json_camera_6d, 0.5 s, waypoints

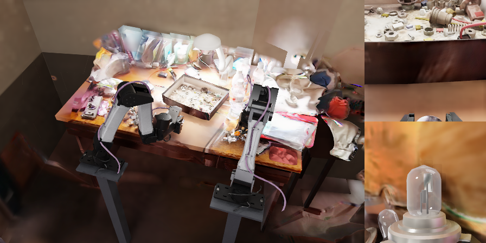R 288 46 1432, -43 56 71, 88 44 18, 33. L -9 -20 1450, 52 -43 73, 85 36 -39, 16. Camera 1038, 0 -73 -68
{"right": {"position": [0.288, 0.046, 1.432], "rotation": [0.215, -0.697, 0.684, 0.879, 0.444, 0.176], "gripper": 0.033}, "left": {"position": [-0.009, -0.020, 1.450], "rotation": [0.097, -0.824, -0.558, 0.846, 0.363, -0.390], "gripper": 0.016}}

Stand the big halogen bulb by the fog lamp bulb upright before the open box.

{"right": {"position": [0.288, 0.046, 1.432], "rotation": [0.217, -0.700, 0.680, 0.877, 0.446, 0.179], "gripper": 0.026}, "left": {"position": [-0.009, -0.020, 1.450], "rotation": [0.099, -0.825, -0.557, 0.846, 0.365, -0.389], "gripper": 0.010}}
